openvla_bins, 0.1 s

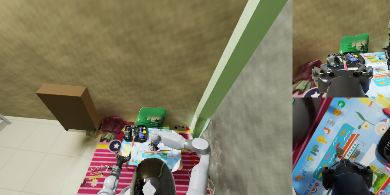R 77 518 1248, -2 71 70, -47 -63 62, 2. L -187 467 1148, 20 -47 86, 97 19 -12, 97. Camera 1274, 3 -70 -71

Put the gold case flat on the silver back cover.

126 130 127 128 128 129 0 128 128 128 128 128 128 255
